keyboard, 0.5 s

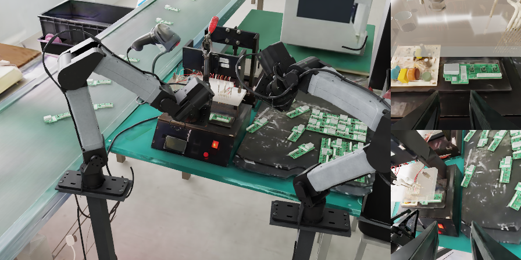R 206 641 1058, -9 67 73, 88 40 -26, 39. L 19 757 1156, 31 54 78, 93 -1 -37, 35. Camera 883, 0 58 82, 100 0 0

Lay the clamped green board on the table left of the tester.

L> d13 f9 w43 i3 q2 l3 x1
